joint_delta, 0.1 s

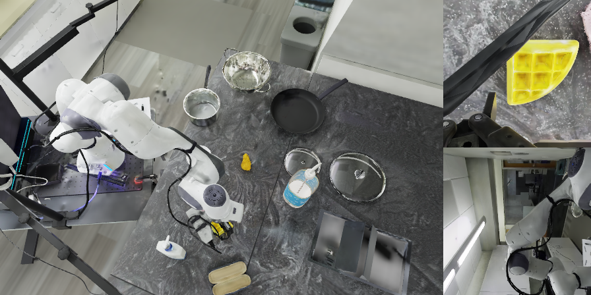R joints -29 25 -7 -112 6 139 -69, 508 -362 81, 2 0 -100, -45 89 -1, 88. Camera 519 -640 1291, 1 45 -89, 100 -8 -2

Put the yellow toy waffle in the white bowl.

R497521502526489483499501
